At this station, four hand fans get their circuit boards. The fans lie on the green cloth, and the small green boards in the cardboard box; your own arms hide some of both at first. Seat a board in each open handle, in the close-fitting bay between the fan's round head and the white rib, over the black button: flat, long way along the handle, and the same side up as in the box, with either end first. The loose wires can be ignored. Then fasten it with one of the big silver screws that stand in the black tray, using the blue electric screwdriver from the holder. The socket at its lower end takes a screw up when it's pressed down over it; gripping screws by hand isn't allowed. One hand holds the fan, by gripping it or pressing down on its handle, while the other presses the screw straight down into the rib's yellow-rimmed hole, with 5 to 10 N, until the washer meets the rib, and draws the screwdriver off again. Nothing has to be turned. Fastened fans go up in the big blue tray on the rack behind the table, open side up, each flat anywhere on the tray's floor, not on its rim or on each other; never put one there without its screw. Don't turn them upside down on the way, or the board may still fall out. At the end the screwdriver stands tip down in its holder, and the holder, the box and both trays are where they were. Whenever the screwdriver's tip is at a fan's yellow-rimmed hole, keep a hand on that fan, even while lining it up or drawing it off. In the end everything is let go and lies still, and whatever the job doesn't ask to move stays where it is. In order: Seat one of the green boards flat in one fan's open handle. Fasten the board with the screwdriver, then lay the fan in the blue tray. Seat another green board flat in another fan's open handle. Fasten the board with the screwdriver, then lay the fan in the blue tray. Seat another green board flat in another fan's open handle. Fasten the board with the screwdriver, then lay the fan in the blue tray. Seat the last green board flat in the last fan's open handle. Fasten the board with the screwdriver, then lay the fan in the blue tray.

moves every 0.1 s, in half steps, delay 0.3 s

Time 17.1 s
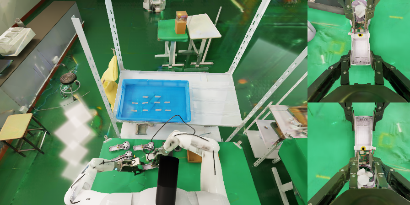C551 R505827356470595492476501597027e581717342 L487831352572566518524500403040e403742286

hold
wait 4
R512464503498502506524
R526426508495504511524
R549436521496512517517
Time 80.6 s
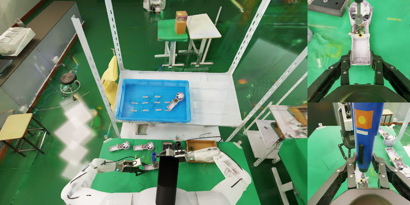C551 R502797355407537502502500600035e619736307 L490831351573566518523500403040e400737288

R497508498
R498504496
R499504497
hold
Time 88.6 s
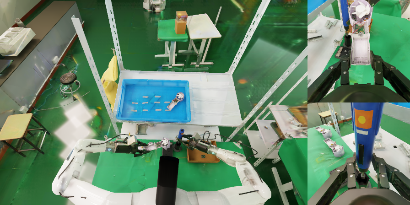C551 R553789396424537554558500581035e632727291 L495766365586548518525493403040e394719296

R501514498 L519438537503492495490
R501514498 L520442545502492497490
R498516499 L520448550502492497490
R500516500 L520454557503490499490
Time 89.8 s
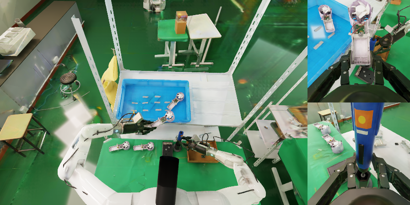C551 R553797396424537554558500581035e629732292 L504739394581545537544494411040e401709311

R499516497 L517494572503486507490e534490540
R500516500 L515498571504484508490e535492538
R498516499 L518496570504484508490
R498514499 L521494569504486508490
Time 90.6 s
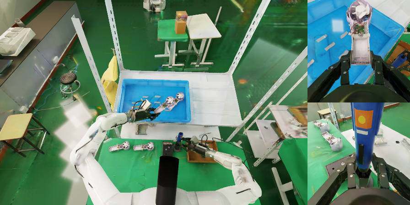C551 R553802396424537554558500581035e626735294 L509738423566551555564500423040e413703326

R498514499 L516510569503484507490
R498516499 L516528559503486507490
R498516499 L517540550504490505490
R498512499 L511554534502494504490
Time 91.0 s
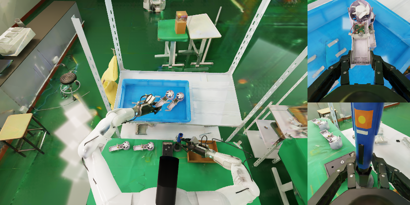C551 R553805396424537554558500581035e625737294 L511739437556553563573505431040e422700333

R500510500 L507554519503496502490
R500508500 L505542511
R500506500 L505524503
R498504499 L502518504
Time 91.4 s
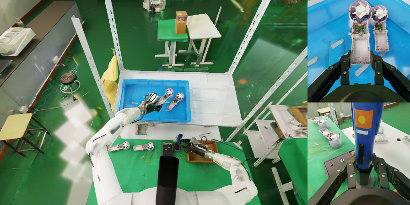C551 R553808396424537554558501581035e623739295 L513747446550554568577508437040e429702336

R500504500 L504520505500498500490
R500506500 L503524502
R500504500 L506518502
R498504499 L506514502
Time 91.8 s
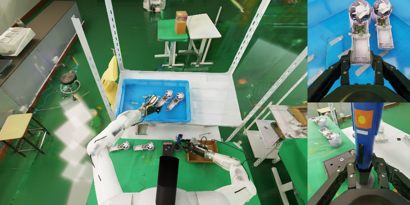C551 R553809396424537554558501581035e623739296 L513753447549553569578509438040e429706336

L504516501
R498504499 L504514501
L504514501502500501490
L503508502
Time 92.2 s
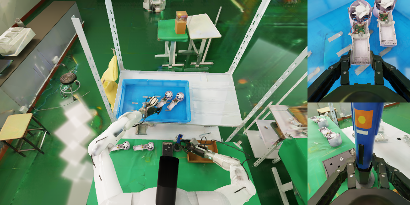C551 R553809396424537554558501581035e622740296 L513757448549553569578509438040e430708336

L506504499
L506502499
L506502499
L506502499
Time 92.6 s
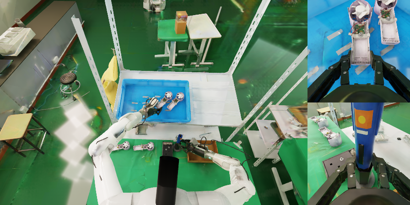C551 R553809396424537554558500581035e622740296 L513759448548553570578509439040e430710336

L504502498
hold
hold
hold
hold
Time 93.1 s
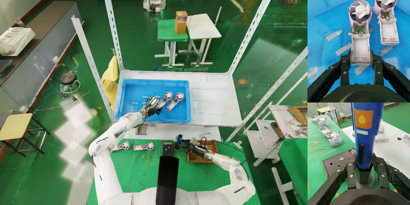C551 R553810396424537554558500581035e622740296 L513759448548553570578509439040e430710336

R500500500500500500514 L501500498500500500521
R500500500500500500511 L500500500500500500521
R500500500500500500510 L500500500500500500518
L499500502500500500505
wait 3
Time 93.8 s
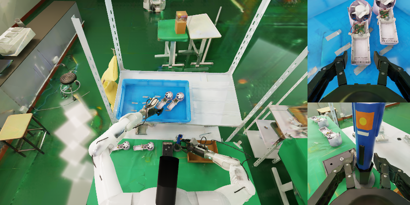C551 R553809396424537554558500581044e622740296 L513759448548553570578510438059e430710336

R513502492 L496470492
R523502484 L490442486
R531502480 L485420487
R532502478 L483424486
R532502478 L482432473498506499500
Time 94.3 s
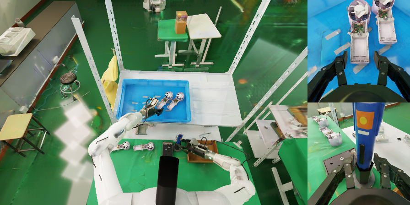C551 R554809395424536554558500582045e622740296 L513756447549554569578509438059e429708336

R532502478 L479436464498510496500
R532502478 L472454452497510493500
R531502480499500497500 L470472441497512493500
R532502481499498494500 L469486435497514493500
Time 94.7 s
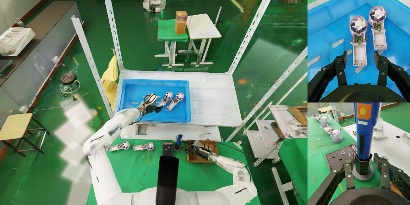C551 R559810391424537554558500582045e623739294 L511742442551553567576509435059e425701334

R532500481498496492500 L469494435498514492500
R534502482500494490500 L469500431497514491500
R533502484499494487500 L469500431497514491500
R533504486497494486500 L471496432498514492500
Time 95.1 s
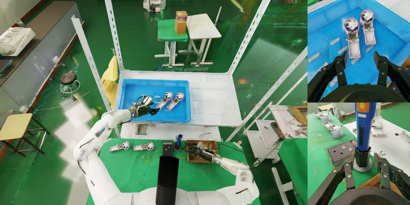C551 R565810388424538553557499582045e625737293 L506737430560552561569505428059e415700328

R535504488498492484500 L471498432497514493500
R532504488498490484500 L471498432497512493500
R532504488497490483500 L470498434497512491500
R531502490497490483500 L469502431498512492500
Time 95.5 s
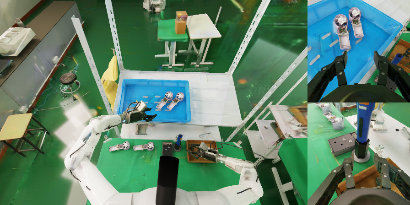C551 R571810385426545549553495585045e628733294 L501737416569549554561501421059e406705319

R530502491497490483500 L467506434497510493500
R527502492497490483500 L466514436498510496500
R530504491497490483500 L464522439498510496500
R530504491497490483500 L463536448497508498500
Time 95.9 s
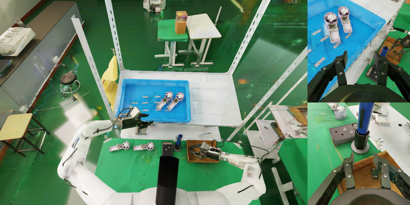C551 R577811383428554543546491588045e629728297 L496737403576546546553497415059e400708311

R530504491495490482500 L463544455497508501500
R530504491495490482500 L465554466497506505500
R527502492497490483500 L465560476497504505500
R527502492497492483500 L470564487496504507500
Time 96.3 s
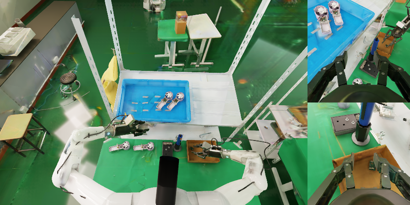C551 R583811381432563537538488592045e630723301 L489742391580545540547496412059e396711303

R530502491497492483500 L471568493496502507500
R532504492497490483500 L475568498497502508500
R530504491495490482500 L474574499496500509500
R524504492494490484500 L474572502496500509500
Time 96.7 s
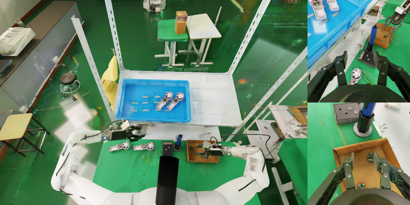C551 R588812380438572531531486594045e630718303 L483754387579549536544496410059e395713300

R524502492496490485500 L476572500496500509500
R527504492496490485500 L476572500496500509500
R528504490494490484500 L476572500496500509500
R527504492494490484500 L474572502496500509500
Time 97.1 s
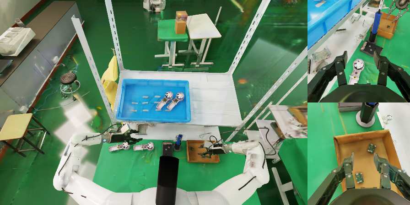C551 R593812379445580525523486596045e630714307 L478768387576554535543497410059e396716301

R527504492494490484500 L476572503496500509500
R527506492493490486500 L477572501496500509500
R524508492493490486500 L479572503496500509500
R521514495491490484500 L482572502497500508500
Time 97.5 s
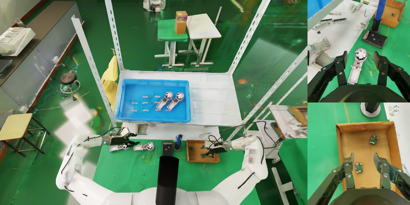C551 R599813377452586518514487598045e628710312 L473782388573560534544498410059e397719302

R521518495491492484500 L485572504498500506500
R516524494494492484500e485492519 L488574504498498506500
R514530493494494484500 L489574505
R507518497497496491500 L494546501
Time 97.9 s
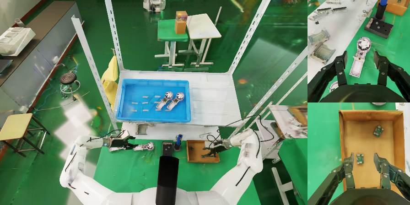C551 R604815376461591510506491599045e623708318 L469796389569564533544499410059e400723304

R503516499497496493500 L499538502499498502500
R504520501497498493500 L502540508
R503522499497498493500 L499546504500498500500
R502516497 L501526503
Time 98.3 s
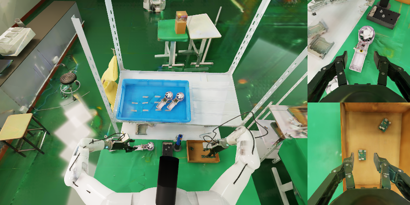C551 R606820375469595506502494600045e621707321 L467808389567566533544499410059e403727306

R501512496499500497500 L502518504
R502514497498500496500 L501518506
R506514494 L502520504500498500500
R503512495498498496500e500498500 L503516502
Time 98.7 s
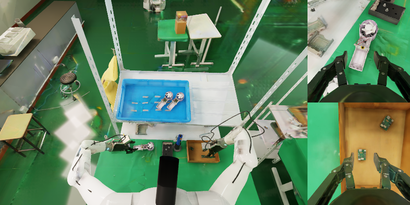C551 R606822376472596505500495600045e620708323 L466816390566567533545500411059e405730307

R502510497 L502514504
R499506502 L501514503
R499506502501500498500 L501512503
R501508498 L503512502
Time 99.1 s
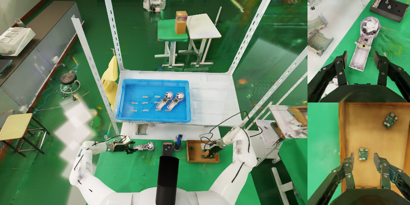C551 R607825375474596503500497600045e619709323 L466819390566567534546500411059e406732307

R503506495 L503506502e503510495
R506504494 Le500508493
R505502496 Le497504491
R505502496 Le496502492
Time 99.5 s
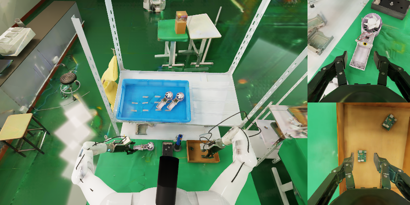C551 R606826376474597504499496600045e619709323 L466822391566567534546500411059e408733309

R505502496 Le496502492
R505502496 Le496502492
R502502497 Le496502492
Le496502492
Le494502491
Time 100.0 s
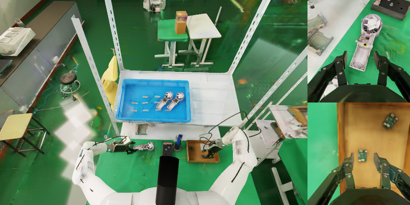C551 R606826376475597504499496600045e619709323 L467822391566567534546500411059e408734309

Le494502491
Le494502491
R499512502498502499487 L500526500500500500517e511512505
R499520502498502499487 L500546500500500500517e528518519
R497520501500500500491 L504542498500500500512
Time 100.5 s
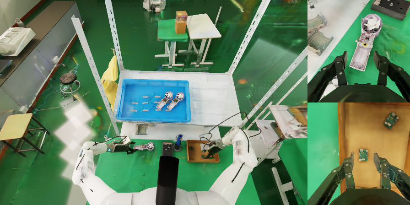C551 R606826375475597504499496600045e619709323 L467822391566567534546500411059e409734309

R499522502500502500500 L506520494
R498526503 L504508491
R493518503 L500502493
R493506503 L497502491
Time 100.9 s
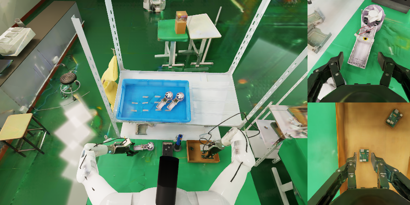C551 R607830375476597503501497600033e618711323 L467829390566567534546500411076e412737311

R495500504 L499500487
R496500502 L498502484
R496498502 L498502489
R496498502 L498502489
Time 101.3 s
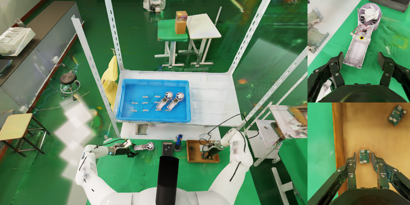C551 R607833375476597503501497600033e617713324 L468830388566567534545500411076e411738308

R496500502 L498502489
L498502489
L498500496
hold
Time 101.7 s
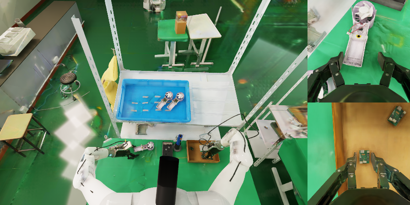C551 R607833375476597503501497600033e617713324 L468831385566567534545500411076e409739304

L496496502
L496496502
L496498502
hold
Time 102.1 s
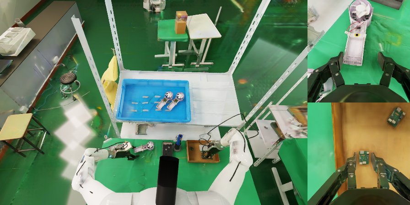C551 R606833375475597503501497600033e617713324 L468832384566567534545500411076e408739302

hold
hold
R500500500500500500480 L499500502500500500460
R500500500500500500480 L500500500500500500460
R500500500500500500486 L502498501500500500460
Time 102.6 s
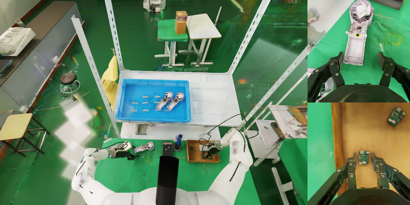C551 R606833376475597503501497600033e617713324 L468831384566567534546500411076e408739302

R500500500500500500492 L502498501500500500460
R500500500500500500492 L500500500500500500461
R500500500500500500492 L500500500500500500461
L500500500500500500461
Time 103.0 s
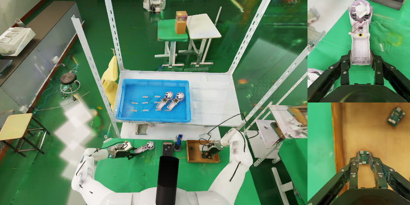C551 R606833376475597503501497600022e617713324 L468831384566567534546501411040e408739302

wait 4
R503472499 L500486500
R507444500 L501472498
R512428501 L503468492500502500490
R509430497498500499490 L506470487500504500490
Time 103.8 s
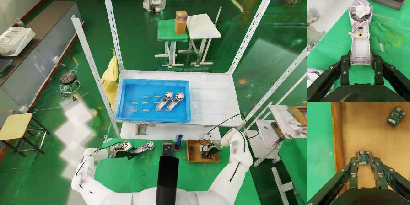C551 R606832375475597503501497600022e617712324 L468831384566567534546500411040e407739302

R492434494497498498490 L512480479500506500490
R475440490 L515486474502506501490
R454460486498494499490 L517496468499506502490
R447480481498492499490 L518502466499506502490
